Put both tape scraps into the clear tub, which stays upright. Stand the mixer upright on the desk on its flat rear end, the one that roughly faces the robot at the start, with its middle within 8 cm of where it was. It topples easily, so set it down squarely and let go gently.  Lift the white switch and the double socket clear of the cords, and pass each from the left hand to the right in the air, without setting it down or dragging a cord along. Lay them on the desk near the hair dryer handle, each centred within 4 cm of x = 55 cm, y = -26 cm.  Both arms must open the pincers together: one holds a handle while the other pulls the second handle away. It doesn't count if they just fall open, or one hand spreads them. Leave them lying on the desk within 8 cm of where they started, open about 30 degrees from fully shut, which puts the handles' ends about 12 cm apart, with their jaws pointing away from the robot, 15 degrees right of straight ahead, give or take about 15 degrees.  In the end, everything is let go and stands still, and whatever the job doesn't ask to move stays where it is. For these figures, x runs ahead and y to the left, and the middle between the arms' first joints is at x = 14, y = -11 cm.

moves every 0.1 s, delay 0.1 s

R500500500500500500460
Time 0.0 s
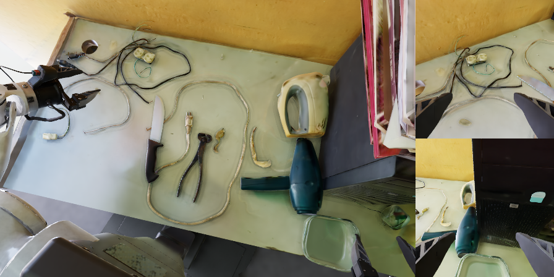C574 R585645239504557582600499497083e529648147 L411680343558561554569498428082e371652230

R500500500500500500460
R500500500500500500460
R500500500500500500476
R500500500500500500488
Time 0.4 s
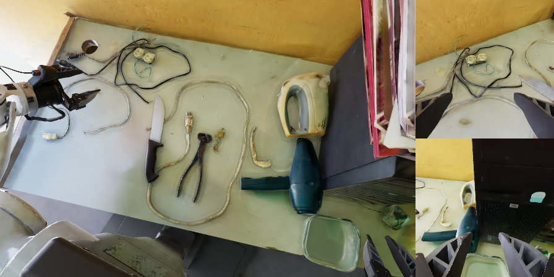C574 R585645239504557582600499497034e529648147 L411680343558561554569498428082e371652230

hold
hold
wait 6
R498501504499498499500e503498499
R492503514497494498500e511491496
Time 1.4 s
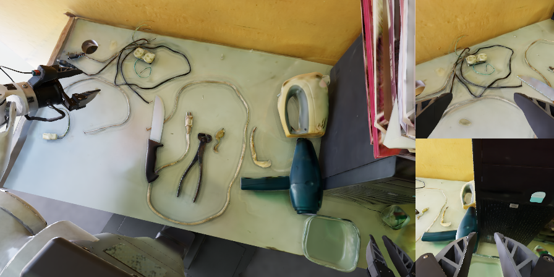C574 R585645239503557582600499497026e530647147 L411680343558561554569498428082e371652230

R482508528495489496500e522481492
R469515537492484496500e531472491
R456524540490480497500e538466494
R445533538489479499500e541462498
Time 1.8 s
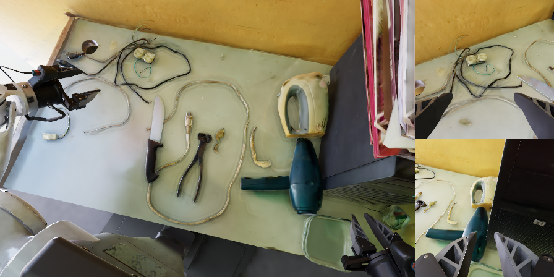C574 R576649251493563577599494514026e539639145 L411680343558561554569498428082e371652230

R435541529488479502500e541460504
R429545517488480503500e539462509
R431545505488482505500e535466513
R438540495488485506500e530472516
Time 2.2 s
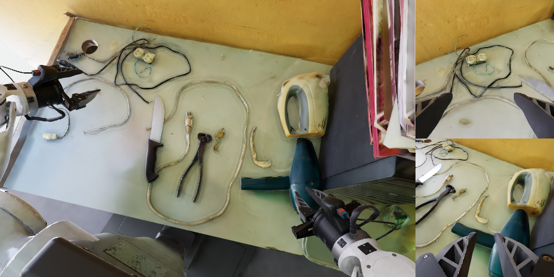C574 R551664263472574562591500541026e555624147 L411680343558561554569498428082e371652230

R452531490490490504500e522480514
R470519491494494503500e512488509
R487508495497497502500e505495504
R497502499
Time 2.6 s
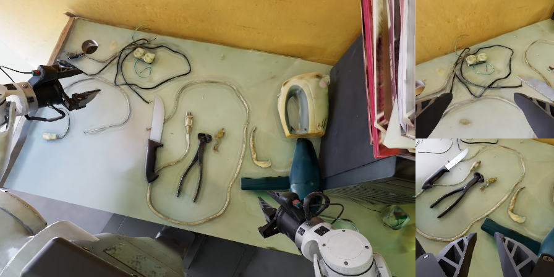C574 R534675260461578549585510552026e564616152 L411680343558561554569498428082e371652230

hold
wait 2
R500500501e501500501
R497500502500499501500e504497504
R492500504499497503500e510493510
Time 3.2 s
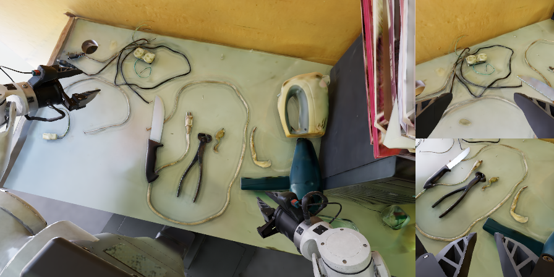C574 R534675260460578548584511553026e565615153 L411680343558561554569498428082e371652230

R488502506498496504500e515489516
R486502508498496505500e519486522
R484502509497495506500e521483527
R483504509495495506500e522480533
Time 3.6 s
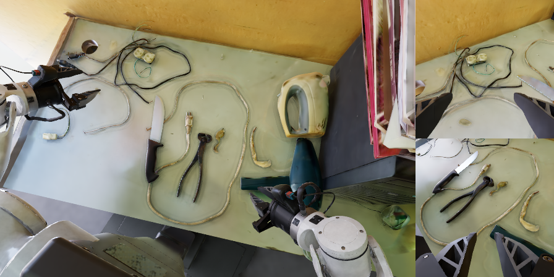C574 R528675263452576543580518557026e571611160 L411680343558561554569498428082e371652230

R483505511494497506500e522477539
R484507511493498505500e520475544
R485510511491498504500e517473549
R488512513490500503500e513470554
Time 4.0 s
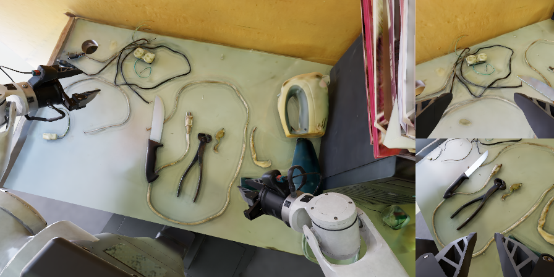C574 R520677267443575534576531557026e579601177 L411680343558561554569498428082e371652230

R494514515490503501500e507468556
R496517516490504499500e501469557
R500519518490505496500e495470558
R504521519490507494500e489471558
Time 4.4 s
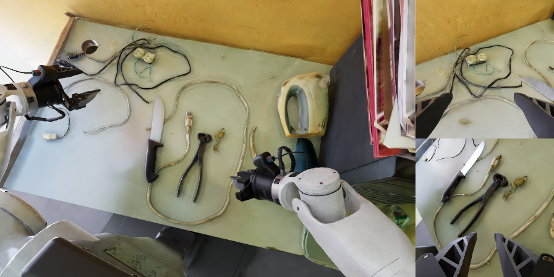C574 R517683274443578525578541548026e582588200 L411680343558561554569498428082e371652230

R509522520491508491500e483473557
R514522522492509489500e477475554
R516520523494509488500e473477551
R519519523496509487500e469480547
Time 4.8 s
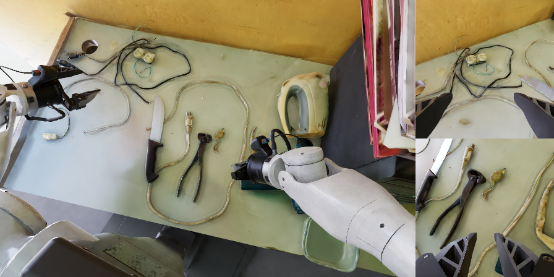C574 R520691283457588521588536532026e574577223 L411680343558561554569498428082e371652230

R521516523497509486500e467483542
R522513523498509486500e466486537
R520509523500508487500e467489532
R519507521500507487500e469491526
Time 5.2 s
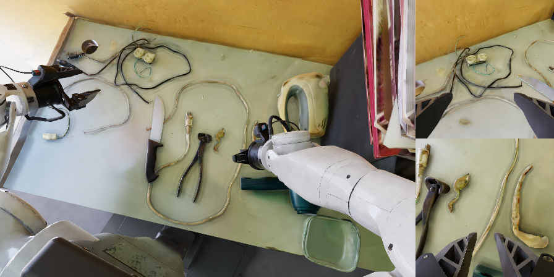C574 R528698293477595522596519518026e561571240 L411680343558561554569498428082e371652230

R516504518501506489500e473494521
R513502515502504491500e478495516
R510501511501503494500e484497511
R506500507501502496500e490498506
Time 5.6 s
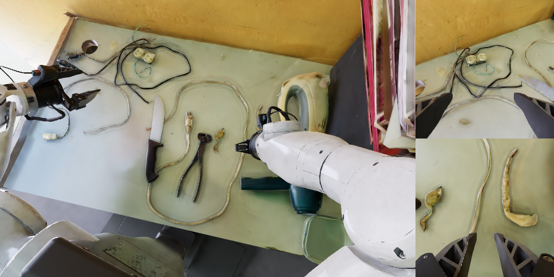C574 R534699299492597524599505510026e551568249 L411680343558561554569498428082e371652230

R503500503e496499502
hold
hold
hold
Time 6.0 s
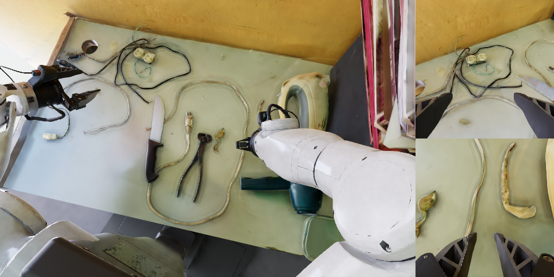C574 R535699301495597525600502509026e548568250 L411680343558561554569498428082e371652230

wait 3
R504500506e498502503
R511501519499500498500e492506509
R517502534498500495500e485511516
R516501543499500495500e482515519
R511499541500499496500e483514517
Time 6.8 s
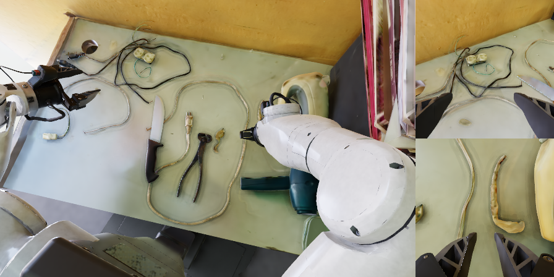C574 R540700310500597523600498509026e545570254 L411680343558561554569498428082e371652230

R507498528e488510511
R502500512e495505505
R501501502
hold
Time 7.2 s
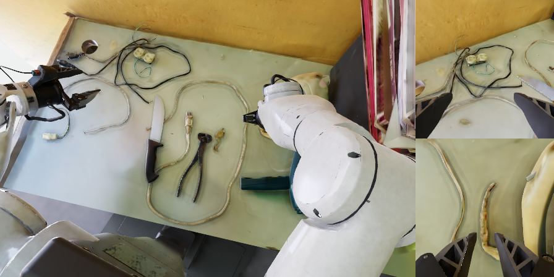C574 R542699319502597524599495510026e540574258 L411680343558561554569498428082e371652230

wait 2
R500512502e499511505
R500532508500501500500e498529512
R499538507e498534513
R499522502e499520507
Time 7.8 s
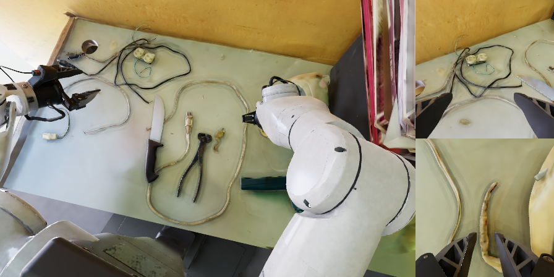C574 R542706321502597523599495509026e540579260 L411680343558561554569498428082e371652230

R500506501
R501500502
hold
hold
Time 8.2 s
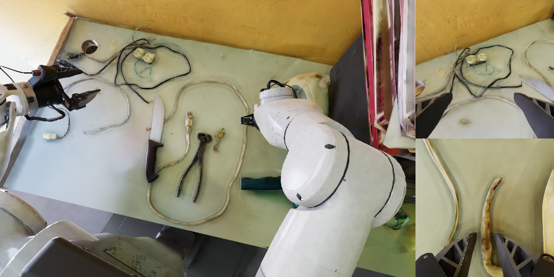C574 R542710321502597523600495509026e540583262 L411680343558561554569498428082e371652230

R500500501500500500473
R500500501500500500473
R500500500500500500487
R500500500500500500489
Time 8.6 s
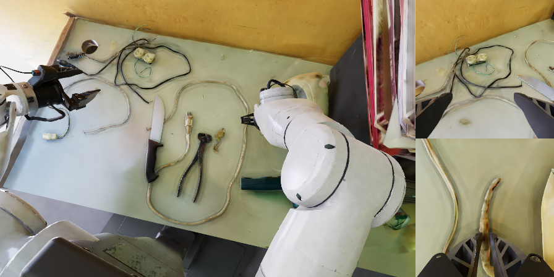C574 R542710322503597523600495509011e540583262 L411680343558561554569498428082e371652230

R500500500500500500489
R500500500500500500489
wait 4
R500485500499501500490e506490494
R500456500e517472482
R500445504e519466477
R498467505e510480486
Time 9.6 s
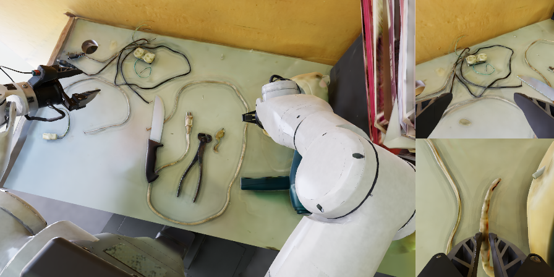C574 R542700321503598522600495508011e543578259 L411680343558561554569498428082e371652230

R497492501
hold
hold
hold
